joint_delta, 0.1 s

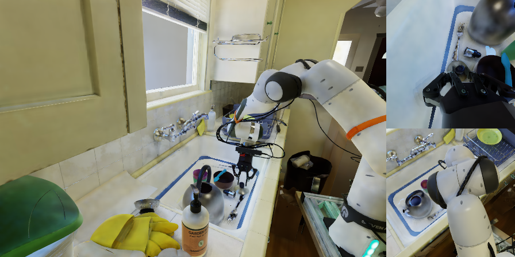R joints -31 50 -25 -106 47 107 8, 345 -320 40, 6 65 -75, 100 -8 0, 36. Camera 416 559 636, 21 -92 -33, -97 -24 3

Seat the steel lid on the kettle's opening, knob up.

R500498500498499500500464
